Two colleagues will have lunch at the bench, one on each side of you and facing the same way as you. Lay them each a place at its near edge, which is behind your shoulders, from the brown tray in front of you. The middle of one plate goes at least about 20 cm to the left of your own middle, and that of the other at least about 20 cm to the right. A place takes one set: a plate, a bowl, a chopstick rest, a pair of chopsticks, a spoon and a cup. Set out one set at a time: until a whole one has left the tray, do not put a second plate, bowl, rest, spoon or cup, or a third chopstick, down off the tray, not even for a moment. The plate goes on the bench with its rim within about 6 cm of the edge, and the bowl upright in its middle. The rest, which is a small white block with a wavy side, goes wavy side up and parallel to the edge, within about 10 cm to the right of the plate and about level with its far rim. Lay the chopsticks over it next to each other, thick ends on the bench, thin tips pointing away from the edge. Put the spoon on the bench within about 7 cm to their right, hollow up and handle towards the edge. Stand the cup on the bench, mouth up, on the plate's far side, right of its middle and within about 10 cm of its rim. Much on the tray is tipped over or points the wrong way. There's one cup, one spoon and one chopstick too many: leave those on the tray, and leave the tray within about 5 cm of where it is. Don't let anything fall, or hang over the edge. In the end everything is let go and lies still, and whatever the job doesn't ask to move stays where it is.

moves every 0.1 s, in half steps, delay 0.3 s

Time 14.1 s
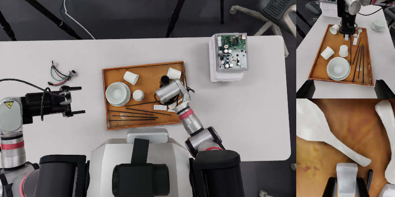C587 R521775271501600500514500401028e552696217 L428703260581557512519493402088e384670189

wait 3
R500490500
R500480500
R502460499
R508442497e540494508
R529446486e562490497
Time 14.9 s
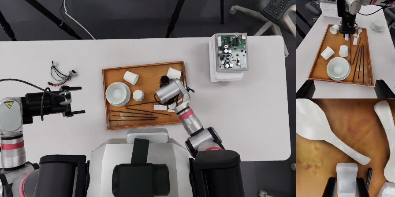C587 R521774271501600500514500401028e553696217 L428703260581557512519493402088e384670189

R551456475502500499490
R581474452500504500490
R604484440498506501490
R622490429
